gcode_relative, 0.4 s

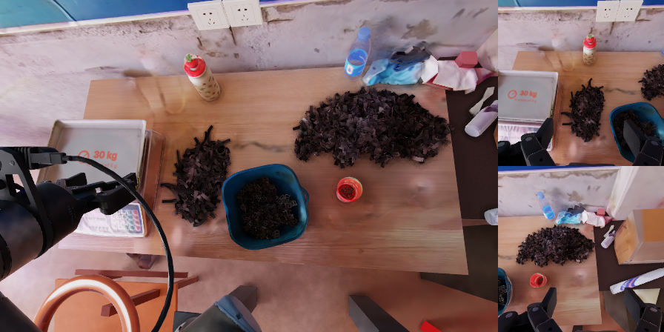R 379 -339 430, 48 -2 -88, -4 -100 0, 87. L 378 312 427, 52 2 -85, 1 -100 -2, 88. Camera 293 -4 851, 24 18 -95, 4 -98 -18

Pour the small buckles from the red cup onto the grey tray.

T2 G91 G1 X-2.8 Y-88.6 Z-65.6 A0.3 B-4.1 C1.7 S87.6
